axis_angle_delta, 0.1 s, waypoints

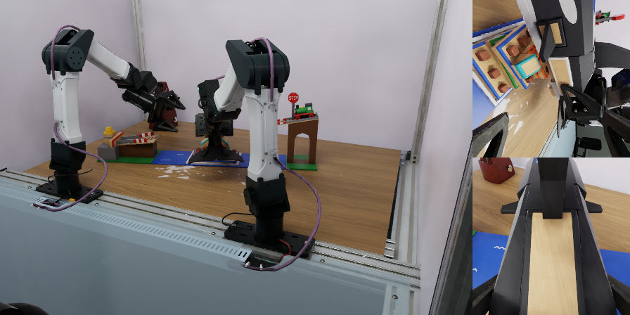R 344 9 126, 78 42 -47, 47 -88 0, 63. L 340 143 147, 12 -91 -40, -6 -41 91, 85. Camera -722 -550 503, 85 38 -37, 41 -91 0

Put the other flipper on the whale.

right position: 0.0 0.0 -0.7; rotation: -0.78 0.02 0.62 0.7; gripper: 5.1
left position: 0.0 0.0 0.0; rotation: 0.89 0.14 -0.43 0.3; gripper: 8.6
